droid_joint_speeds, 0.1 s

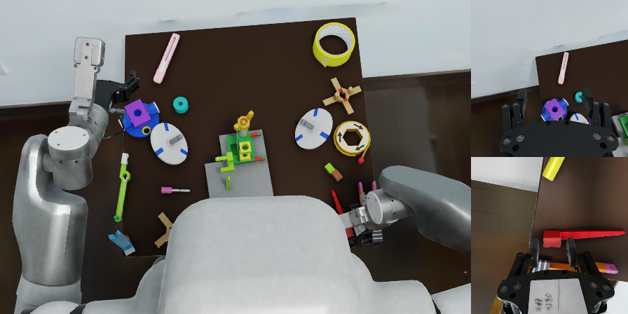R joints 26 62 -81 -106 -12 30 43, 209 -234 39, -3 12 -99, 97 22 0, 36. L joints 7 21 3 -125 -28 61 10, 463 238 305, 80 -8 -59, -12 -99 -2, 70. Camera 10 23 1291, 28 -1 -96, -3 -100 0

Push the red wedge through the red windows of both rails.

[-0.04, -0.04, 0.00, 0.10, 0.02, -0.04, -0.06, 0.48, 0.00, 0.00, 0.00, 0.00, 0.00, 0.00, 0.00, 0.00]
